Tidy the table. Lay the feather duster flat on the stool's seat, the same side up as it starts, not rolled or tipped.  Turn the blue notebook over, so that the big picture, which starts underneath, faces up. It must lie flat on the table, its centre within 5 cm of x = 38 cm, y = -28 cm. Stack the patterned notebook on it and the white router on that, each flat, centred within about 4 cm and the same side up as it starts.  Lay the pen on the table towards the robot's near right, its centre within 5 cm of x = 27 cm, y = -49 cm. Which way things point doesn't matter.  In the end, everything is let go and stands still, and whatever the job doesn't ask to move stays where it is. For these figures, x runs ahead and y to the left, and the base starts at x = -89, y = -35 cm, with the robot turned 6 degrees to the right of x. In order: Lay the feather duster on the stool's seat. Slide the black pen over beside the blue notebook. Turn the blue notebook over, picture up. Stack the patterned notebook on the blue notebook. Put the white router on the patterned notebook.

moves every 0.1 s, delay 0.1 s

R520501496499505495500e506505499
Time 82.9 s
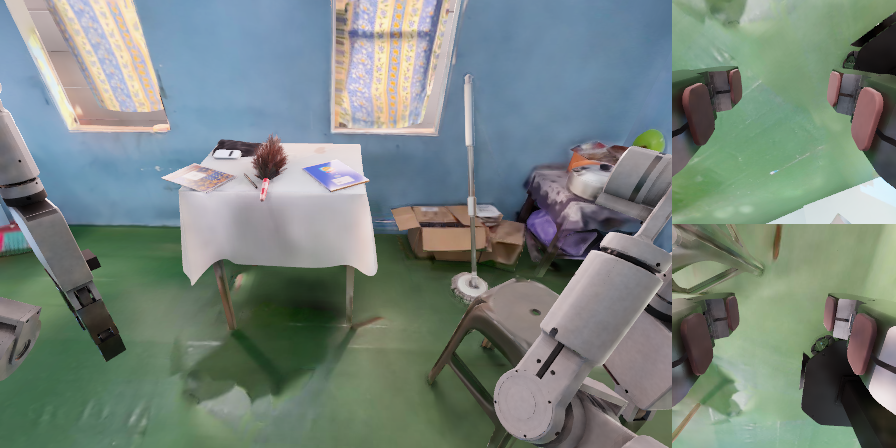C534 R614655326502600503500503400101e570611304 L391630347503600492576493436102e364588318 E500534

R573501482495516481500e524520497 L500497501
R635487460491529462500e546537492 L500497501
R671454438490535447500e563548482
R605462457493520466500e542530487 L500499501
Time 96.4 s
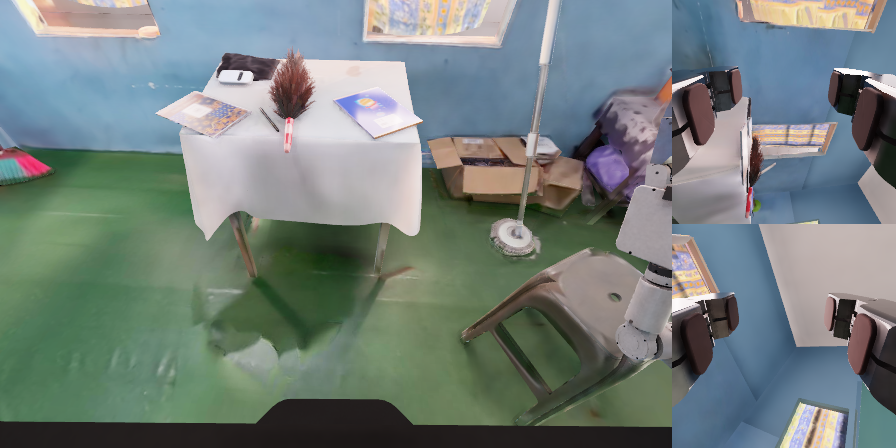C550 R641556361502413549528454416101e661626233 L288600401526483595495402483102e305565255 E500550

B519508502
B519507502
B519507501
B518507501
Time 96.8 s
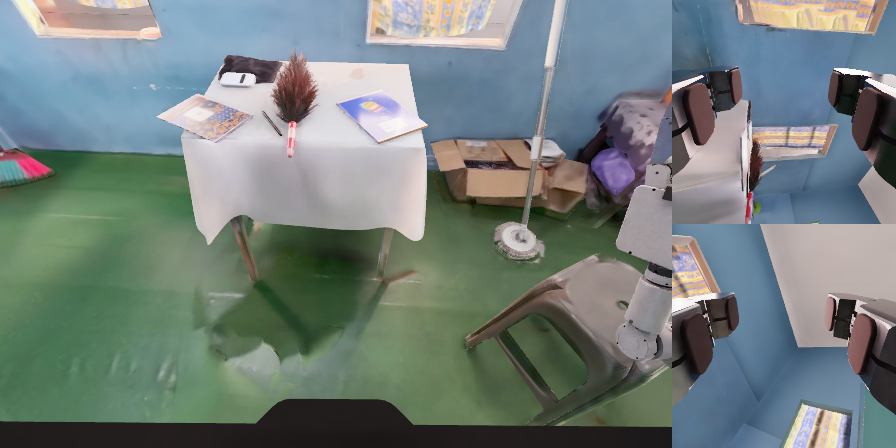C549 R644559361502413549528454416101e664628233 L292602403527483595495402483102e308568258 E500550

B518508501
B518508502
B518508502
B519507502
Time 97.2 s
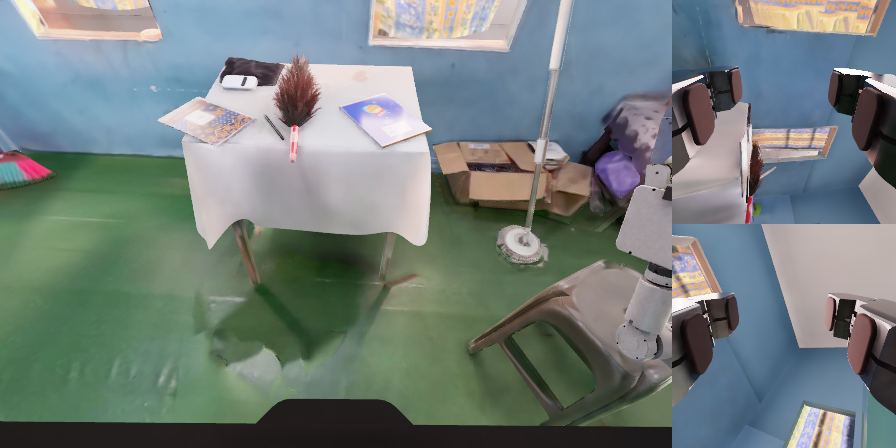C550 R646556360502413549528454416101e667626233 L293600400526483595495402483102e311565254 E500550

B519507502
B519507502
B519508501
B518508501
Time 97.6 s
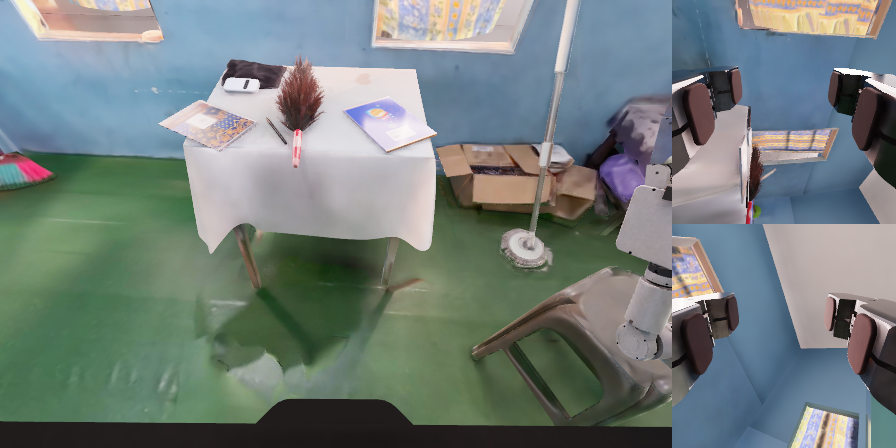C549 R644555364502413549529454416101e666625236 L291599400525483595495402483102e309564255 E500550

B518508502
B518508502
B519507502
B519507502
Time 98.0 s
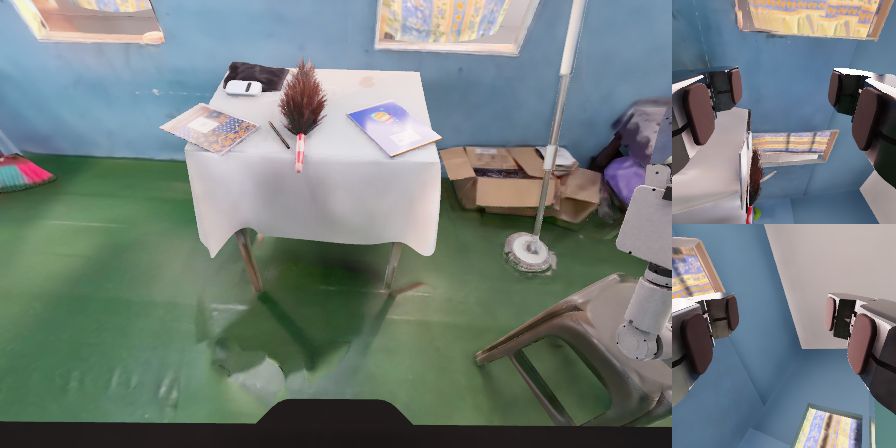C550 R643556359502413549528454416101e664625231 L291599398526483595495402483102e308565253 E500550

B519507502
B519508501
B518508501
B518508501
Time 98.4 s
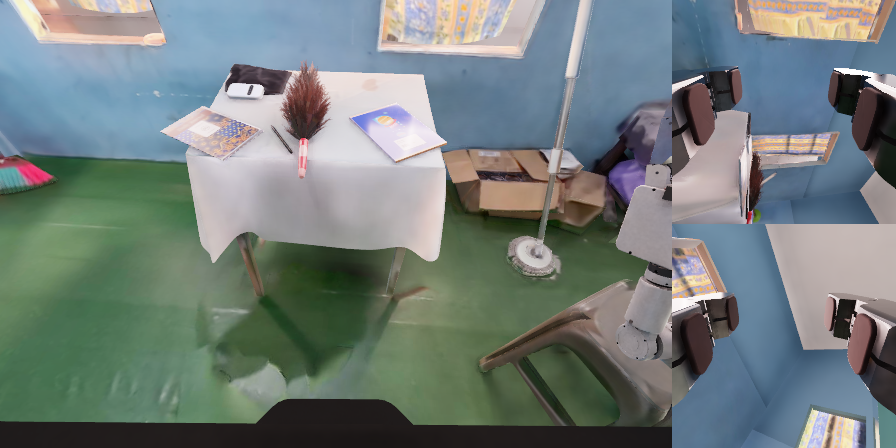C550 R645556358503413549527454416101e664626229 L293599401527483595495402483102e308565256 E500550

B518508502
B519507502
B519507502
B519507502
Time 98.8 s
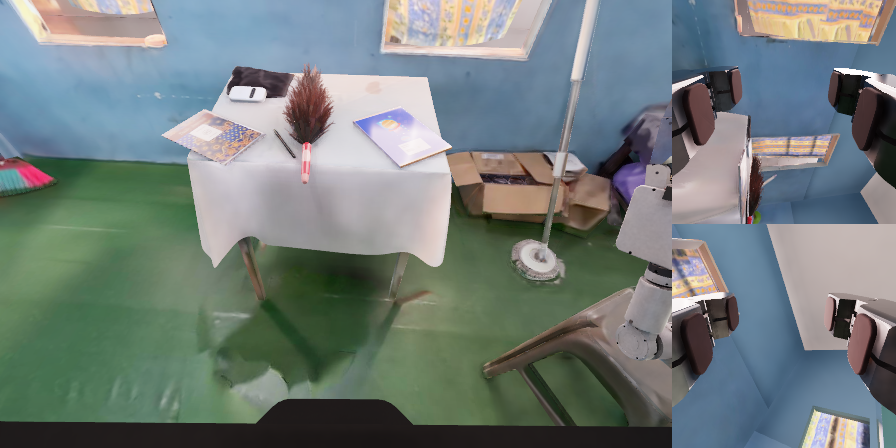C550 R645556361502413549529454416101e667626233 L292600397525483595495402483102e311565252 E500550

B519508502
B519508502
B518508502
B518508501
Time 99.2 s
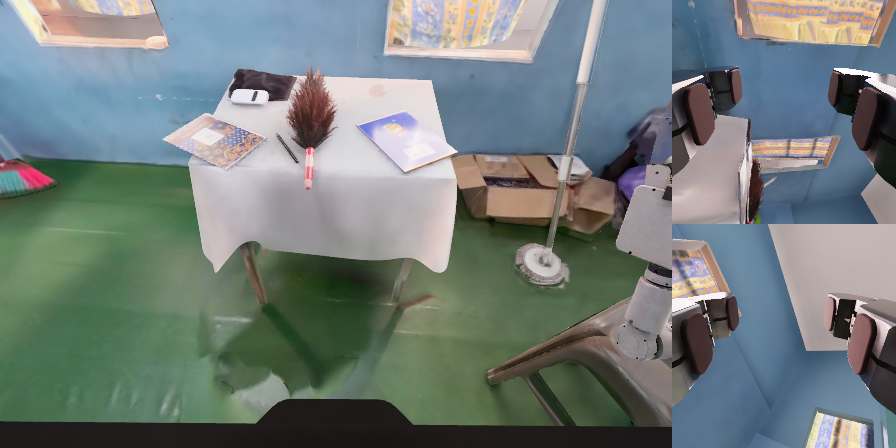C550 R647553359502413549528454416101e668623231 L295597399526483595495402483102e312562253 E500550

B518507501
B519507501
B519507502
B519508502
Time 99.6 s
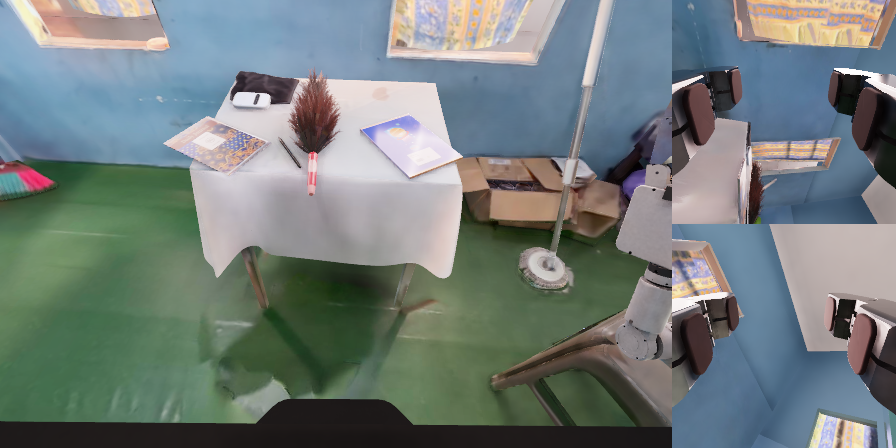C550 R644554360502413549528454416101e665624232 L292598401526483595495402483102e308563256 E500550

B519508502
B518508502
B518507502
B518507501
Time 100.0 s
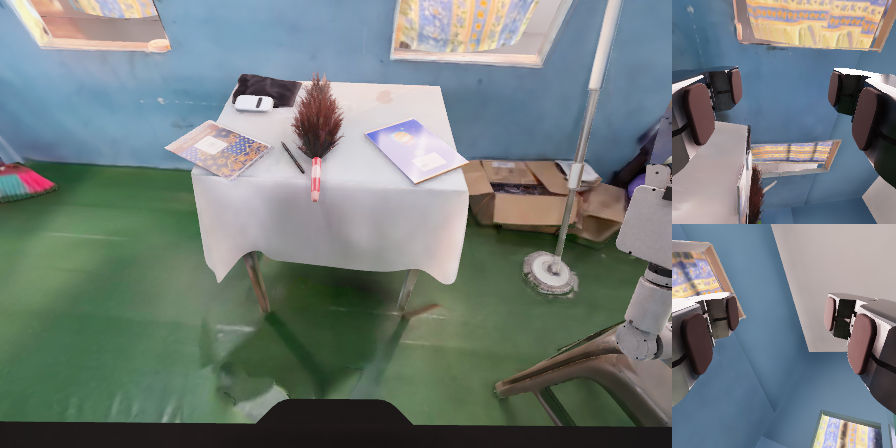C549 R647556359502413549529454416101e668626231 L294600397525483595495402483102e312566251 E500550

B519507501
B519508502
B519508502
B519508502
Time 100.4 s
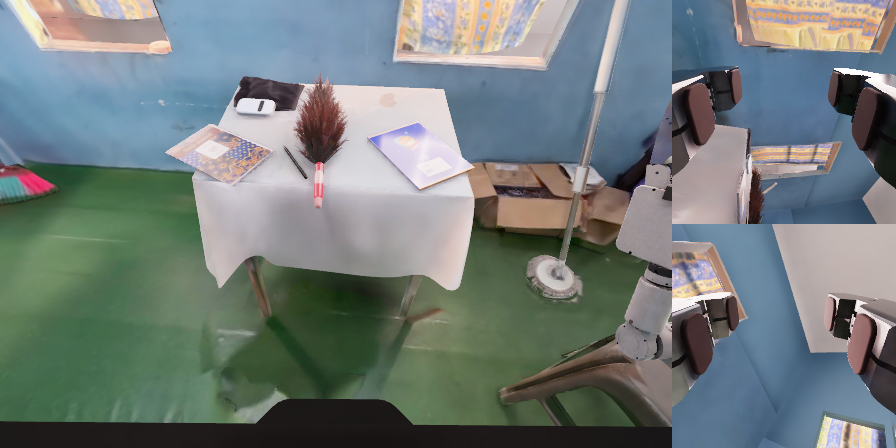C550 R644556360502413549527454416101e664626232 L292600402527483595495402483102e308565257 E500550

B519508502
B518507502
B518507501
B518507501
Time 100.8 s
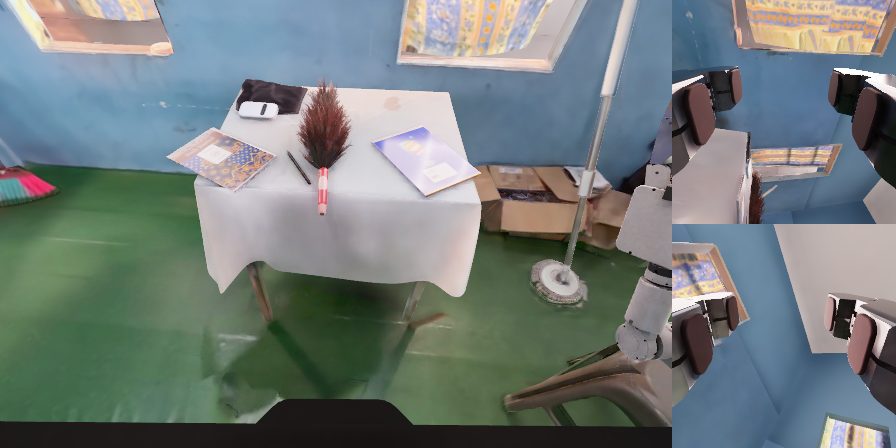C550 R649552365502413549528454416101e670621237 L296595404526483595495402483102e313561259 E500550

B518508502
B519508502
B519508502
B519508502
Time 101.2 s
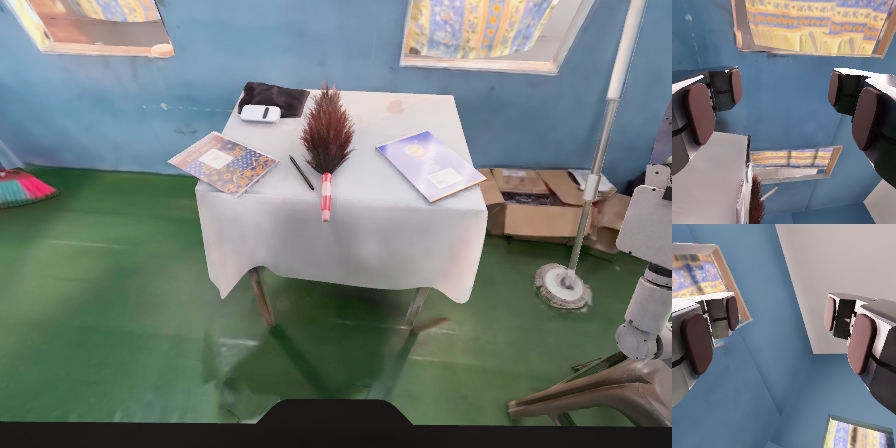C550 R647555360502413549529454416101e668624233 L294598398525483595495402483102e312564252 E500550

B519507501
B519507501
B518507501
B518507502
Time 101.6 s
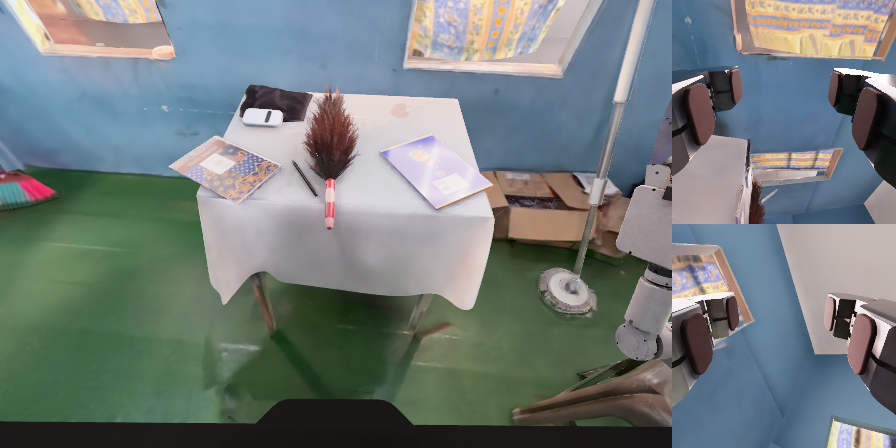C550 R645554361502413549528454416101e666623233 L293597401526483595495402483102e310563255 E500550

B518508502
B519508502
B519508502
B519508502
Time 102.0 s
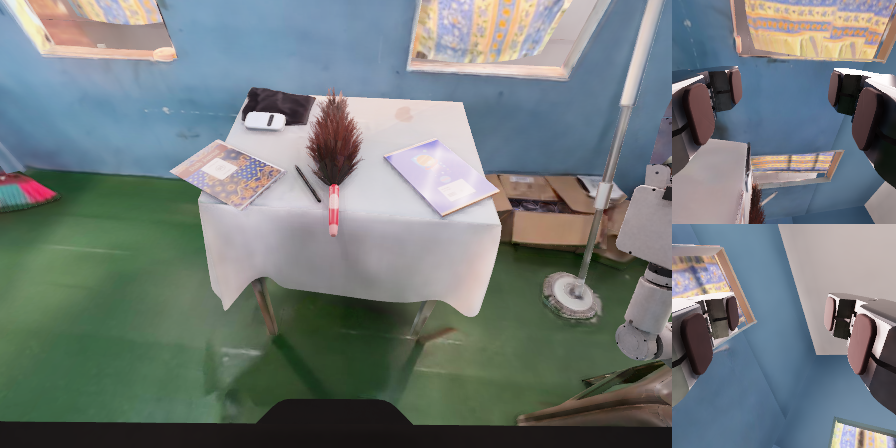C550 R645556359502413549527454416101e664626231 L292599402527483595495402483102e308565256 E500550

B519507502
B518507501
B518507501
B518508502
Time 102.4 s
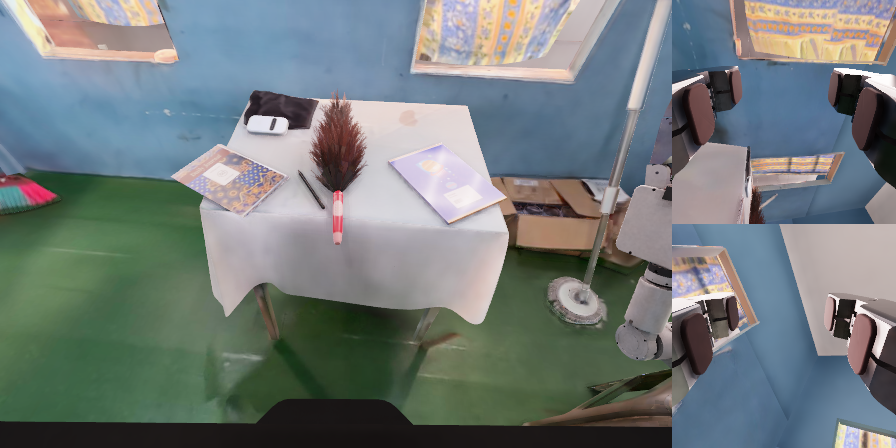C550 R645556364502413549528454416101e665626236 L292600404526483595495402483102e309565258 E500550

B519508502
B519508502
B519508502
B519507502
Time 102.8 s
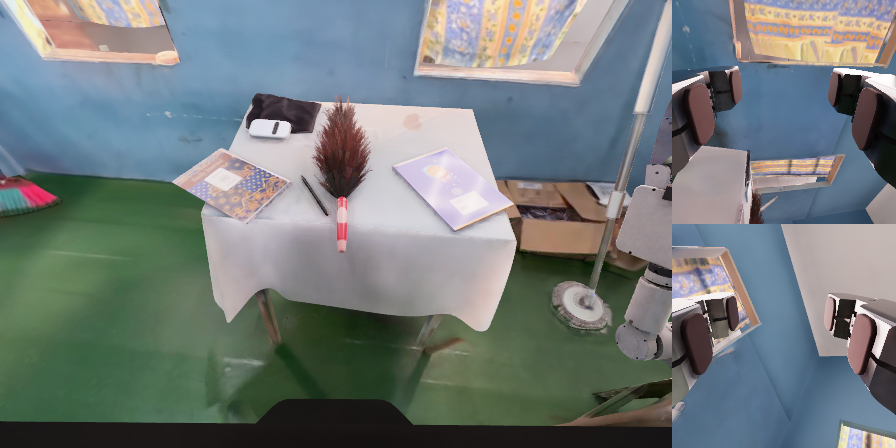C550 R641554357502413549528454416101e662623229 L289597397526483595495402483102e306563251 E500550

B519507501
B519507501
B518507502
B518508502
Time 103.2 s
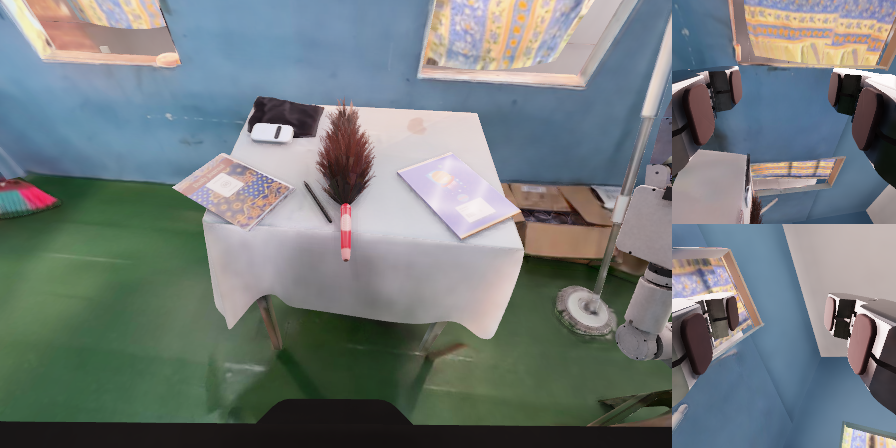C550 R646552363502413549529454416101e667622235 L293596401526483595495402483102e311561255 E500550

B518508502
B518508502
B519508502
B519507502
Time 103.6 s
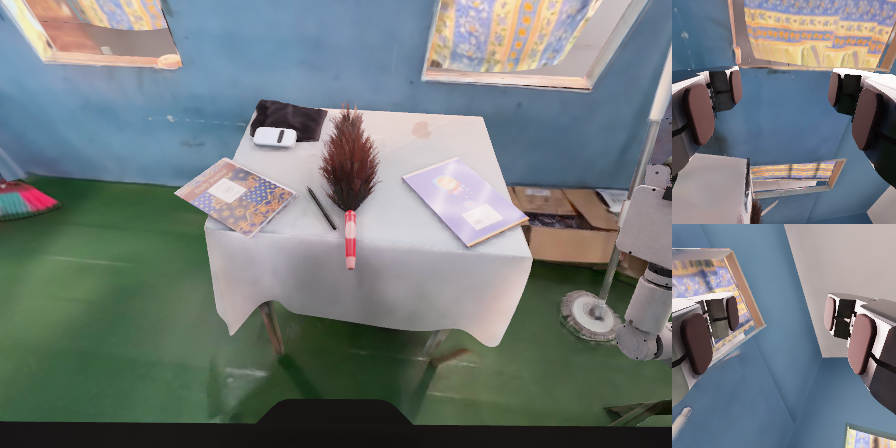C550 R645556361502413549528454416101e666626233 L292600400526483595495402483102e309565254 E500550

B519507501
B519507501
B519508502
B519508502
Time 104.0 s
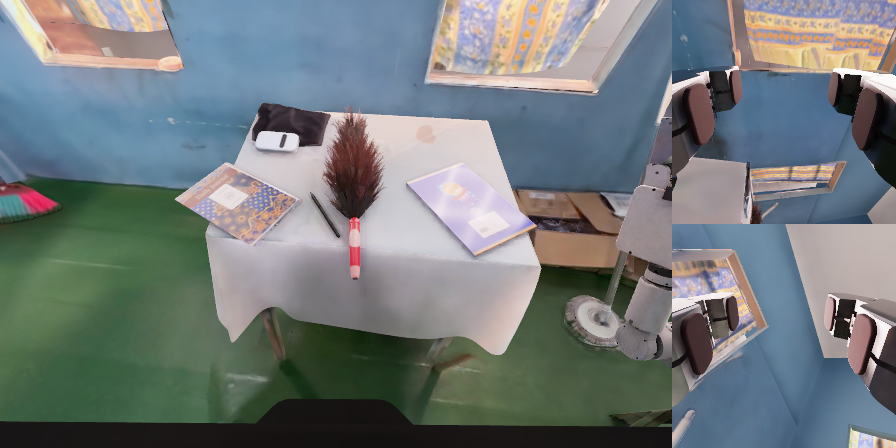C550 R644555359502413549528454416101e665625231 L292599398526483595495402483102e309564253 E500550

B518508502
B518508502
B518507501
B519507501
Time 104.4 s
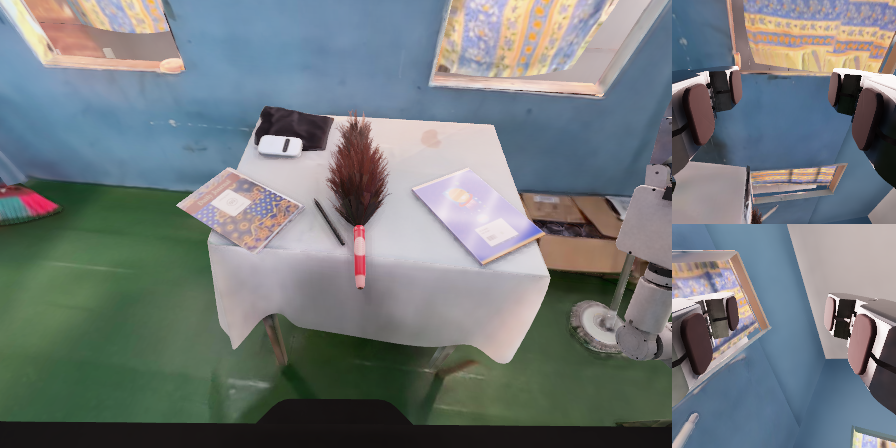C549 R644554361502413549528454416101e665623233 L291597401526483595495402483102e308563255 E500550

B519507502
B519507502
B519508502
B518508502
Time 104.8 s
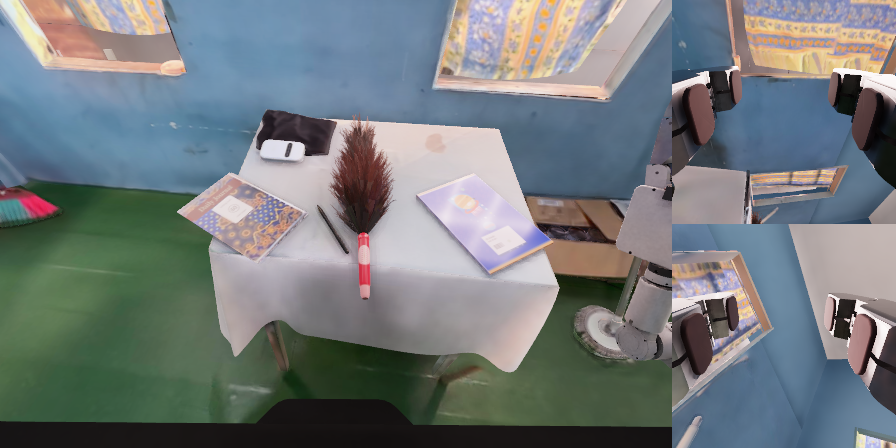C550 R647558357502413549528454416101e667628229 L294601398526483595495402483102e311567252 E500550

B519508502
B519508501
B519507501
B519507502
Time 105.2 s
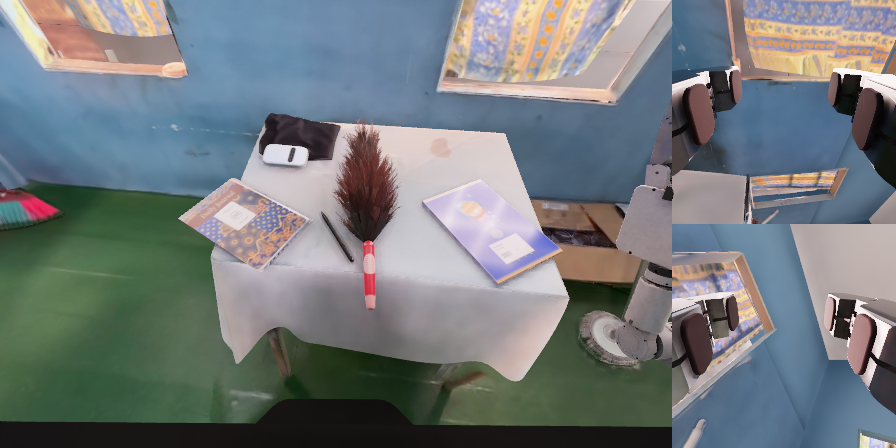C550 R643558362502413549528454416101e663628234 L290601404527483595495402483102e306567258 E500550

B518507502
B518508502
B518508502
B518508502
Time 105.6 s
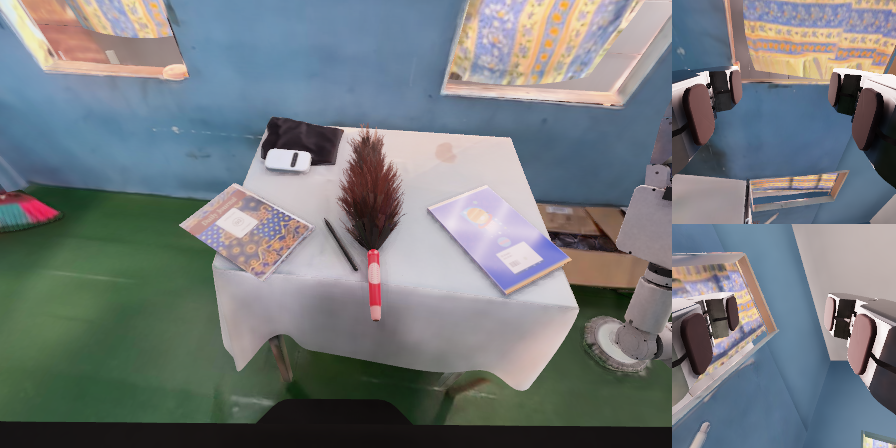C550 R643557361502413549529454416101e665626233 L290600398525483595495402483102e308566252 E500550

B519507501
B519507501
B519507502
B514506501
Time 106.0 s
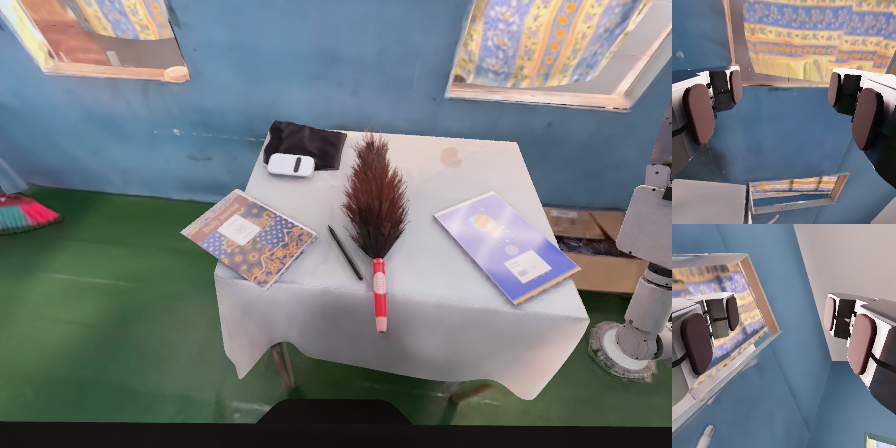C550 R643550362502413549528454416101e663620234 L290594402526483595495402483102e307559257 E500550

B509504501
B505502501
hold
hold
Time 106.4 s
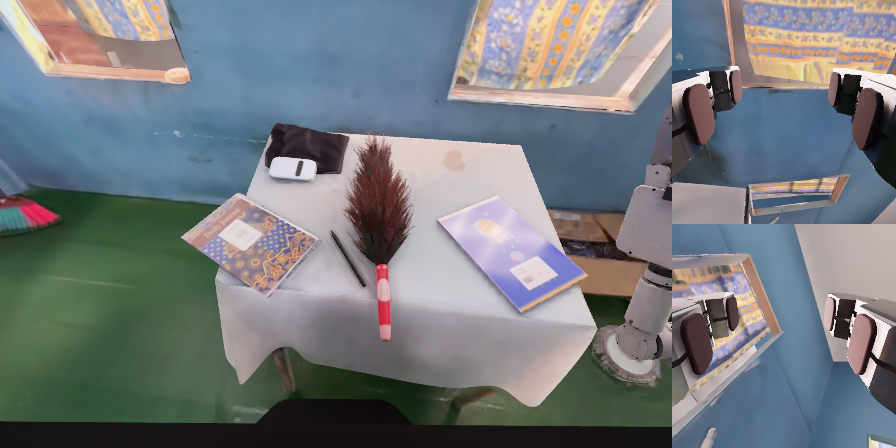C550 R644550360502413549528454416101e665619232 L292593399526483595495402483102e309559253 E500550

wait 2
R501499498e501499499
R502494494501501496500e505495496
R502486488502503491500e511489492
R501480483503505487500e516482488
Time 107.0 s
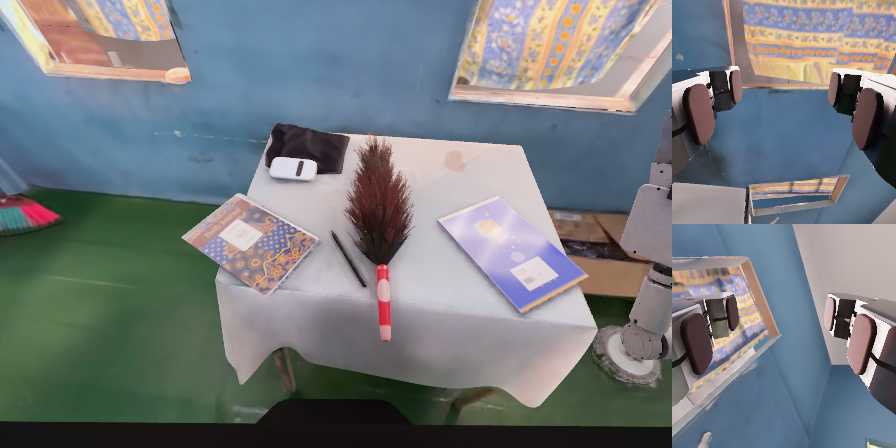C550 R644547358499412548526454415101e667617231 L291593399526483595495402483102e309559253 E500550

R498475478504506482500e521475485
R494472475505506478500e524468483
R487470473506506474500e527459481
R476472474506506470500e528451481
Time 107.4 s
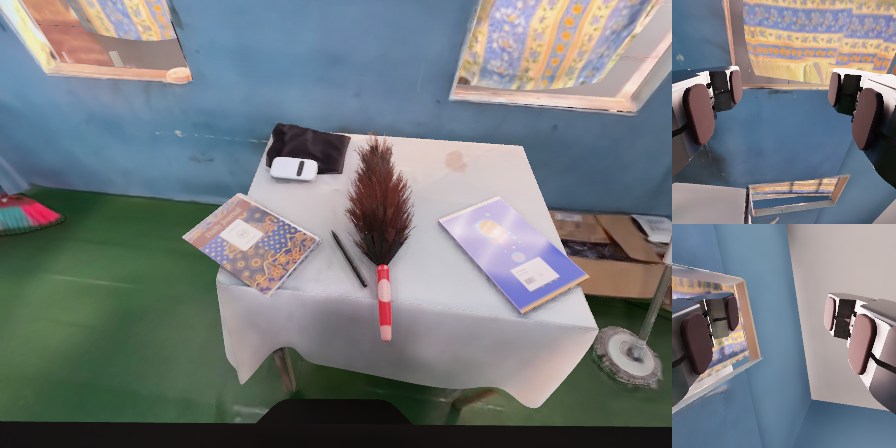C550 R642537348477413543505455411101e676605224 L292593399526483595495402483102e309559253 E500550

R466474474506505466500e529442481
R457480476506504463500e527433484
R448490479507502459500e524426489
R441502482507499456500e519420496
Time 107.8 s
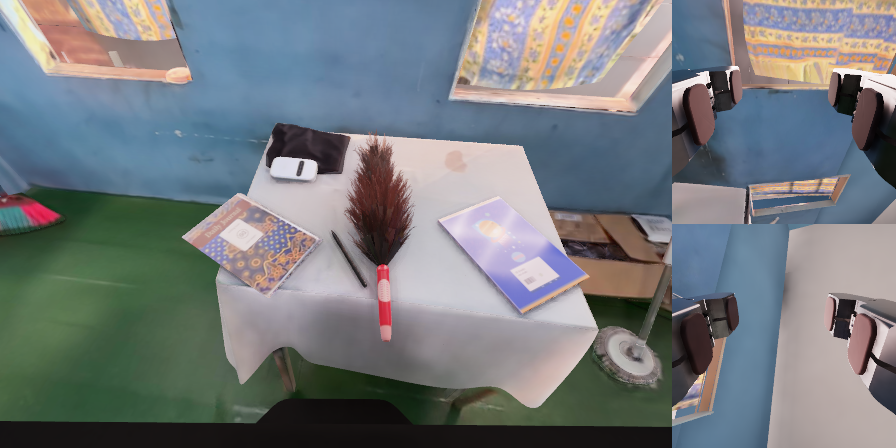C550 R626528338438431538478468408101e687581217 L292593399526483595495402483102e309559253 E500550

R439514484507497454500e513415503
R440525486509495452500e504411509
R440540490508491452500e497409523
R447550491507488453500e489411531
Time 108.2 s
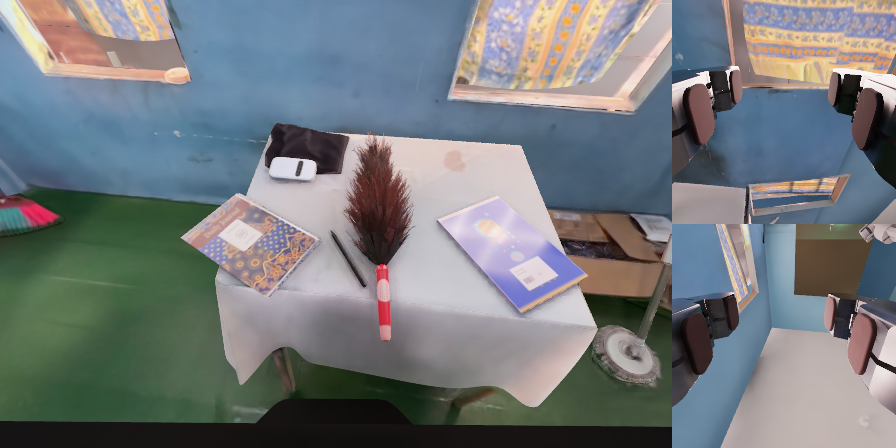C550 R601535332405483528472498404101e691546220 L292593399526483595495402483102e309559253 E500550

R454556491508485452500e479413539
R461558493509482453500e470419548
R467558495510478455500e461426556
R471556497510475458500e452435562
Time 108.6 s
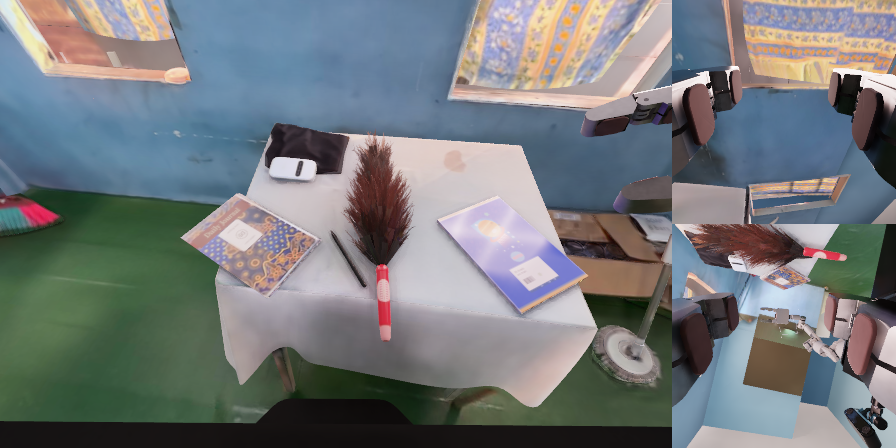C550 R583559329413548508503521402101e681511238 L292593399526483595495402483102e309559253 E500550

R473552500510474461500e445446564
R471547502510472465500e439457564
R467542503510470469500e434468564
R461539503510469473500e431479561
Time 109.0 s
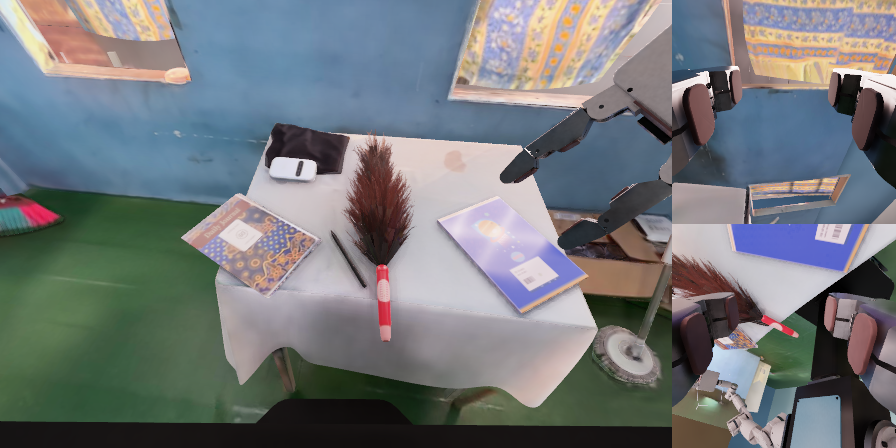C550 R571580329452587492551520417101e659490264 L291593399526483595495402483102e309559253 E500550

R454535502509469478500e431489556
R449531499508470482500e432497550
R445528495508471486500e434503543
R443526491507473490500e439508536
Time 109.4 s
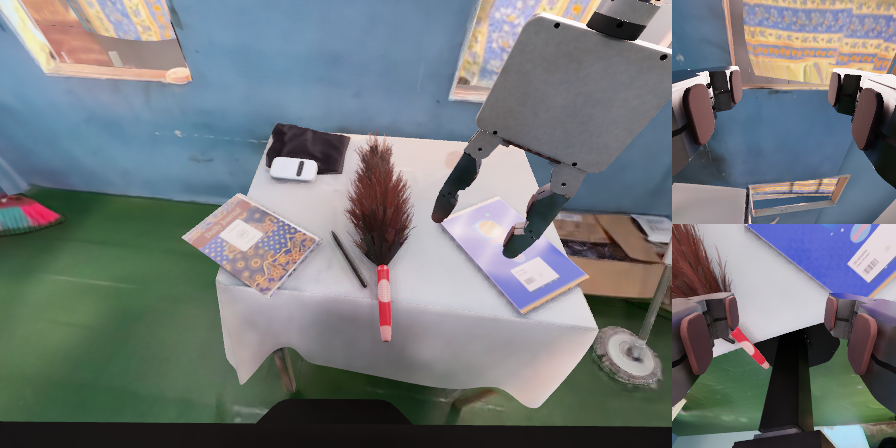C550 R552594331486599492586508450101e631486286 L291593399526483595495402483102e309559253 E500550

R445523487505476492500e444512530
R448519484504479494500e450513524
R454515484503482497500e460512517
R463513484502486499500e469510512
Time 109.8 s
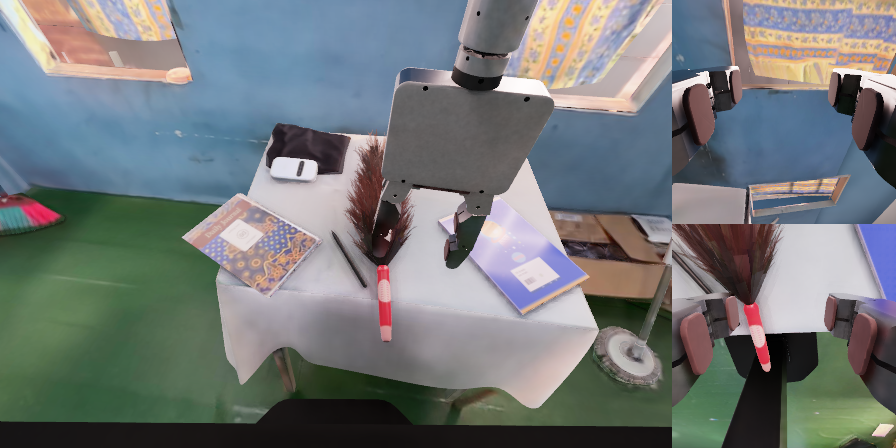C550 R530603326498600497598501482101e609490298 L291593399526483595495402483102e309559253 E500550

R472509487502490499500e478508508
R484505492501494499500e486505504
R494502496e495502502
hold
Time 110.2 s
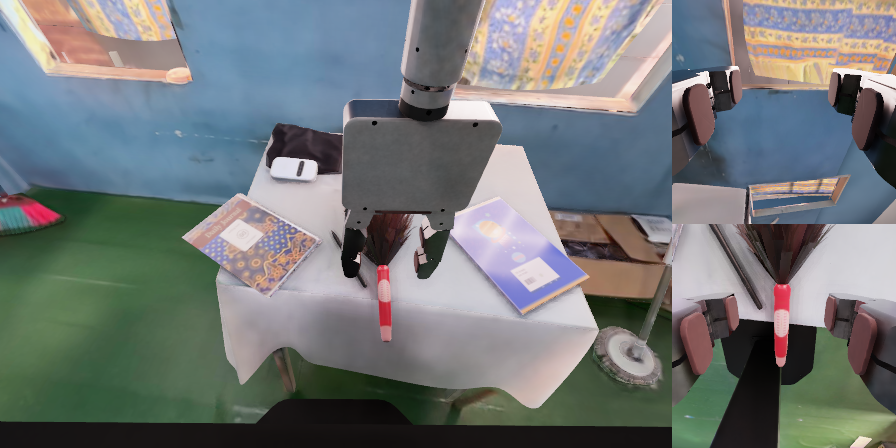C550 R520606322500600499600500495101e600493301 L291593399526483595495402483102e309559253 E500550

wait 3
R500505501500499500477
R500509502500499500477
R501510502500499501480
R501511502500499501477
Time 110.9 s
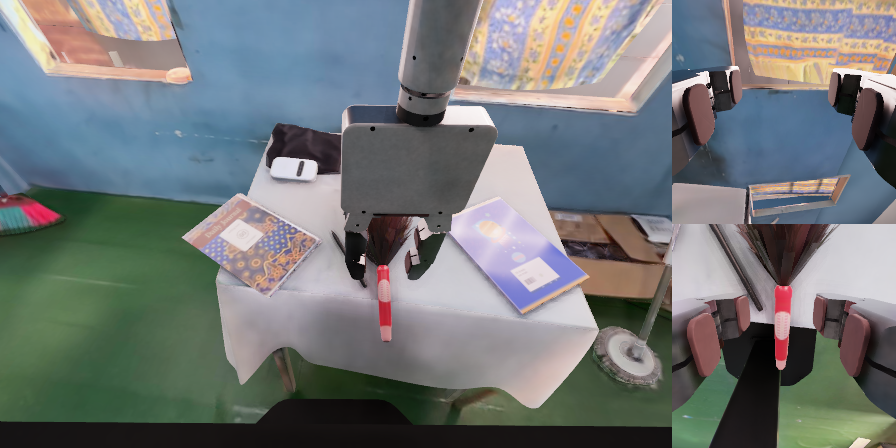C550 R520608322500600499600500496068e600494302 L291593399526483595495402483102e309559253 E500550

R501512501500499500484
R501514500500500499489
R501510499500500500509
R500509499
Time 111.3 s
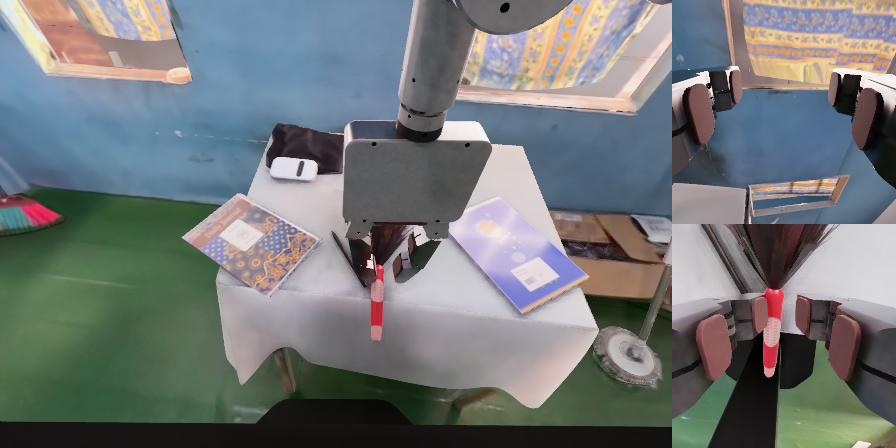C550 R520613323499600499600501497039e601495303 L291593399526483595495402483102e309559253 E500550

R501510500
R501509500500500499493
R500506500500500500491
R501507500500500499485
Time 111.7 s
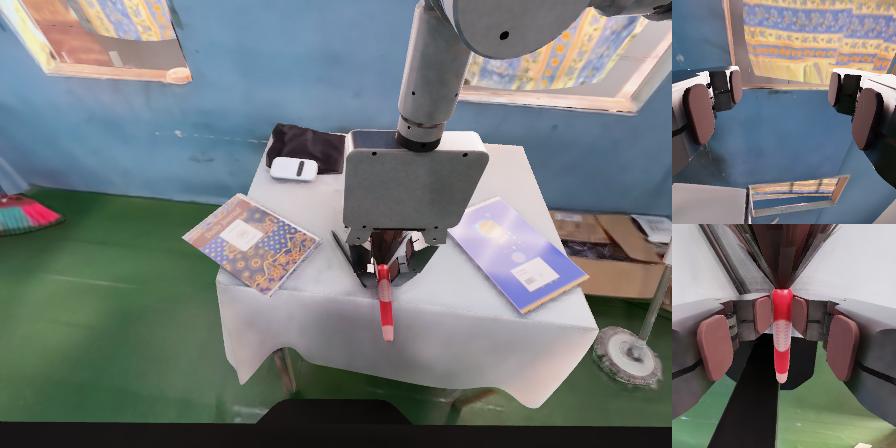C550 R520617323499600500600501497028e601496304 L291593399526483595495402483102e309559253 E500550

R501504499500500499487
R500502500500500500486
R500501500500500500489
hold
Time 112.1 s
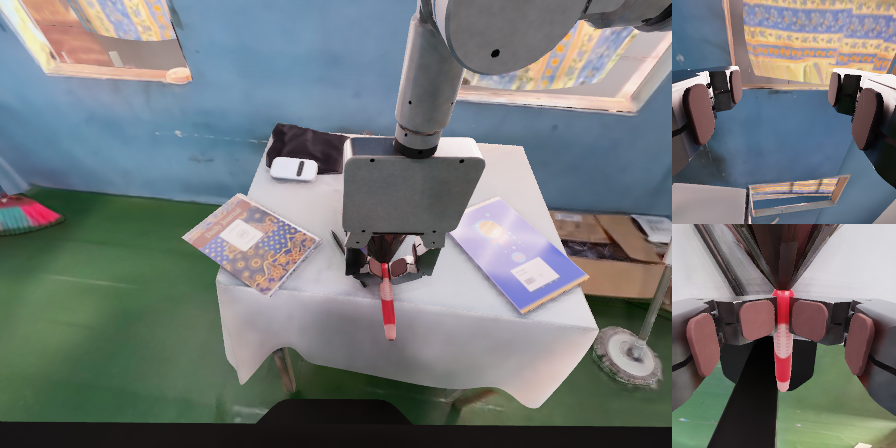C550 R520618322499600499600501497003e600497305 L291593399526483595495402483102e309559253 E500550

hold
hold
hold
R500494500
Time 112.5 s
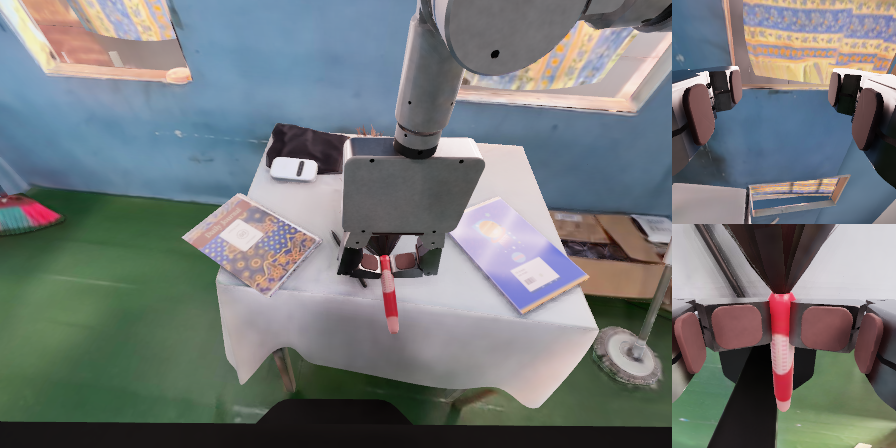C550 R520618322499600499600501497000e600497304 L291593399526483595495402483102e309559253 E500550

R500488500
R500486500
R499485500
R499485500
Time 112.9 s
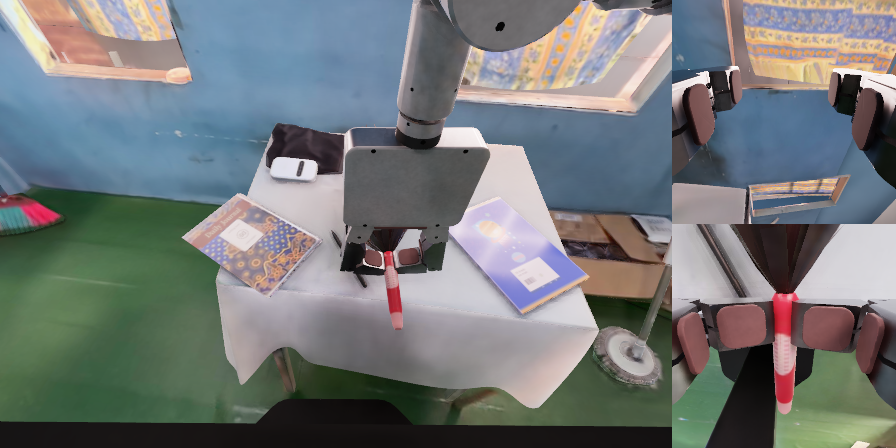C550 R521614322500600499600500497000e600496304 L291593399526483595495402483102e309559253 E500550

R499486500
R499485501
R500491501
R500491500
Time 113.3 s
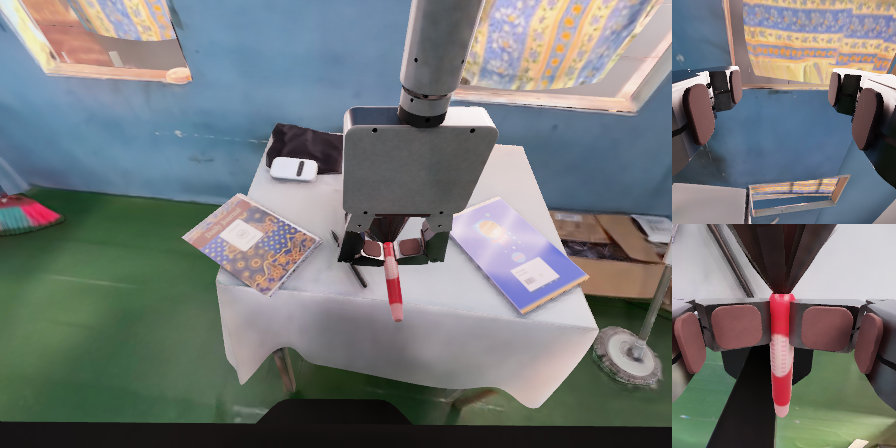C550 R521608322500600499600500497000e600494302 L291593399526483595495402483102e309559253 E500550

R500488500
R499486500
R499486500
R499485500
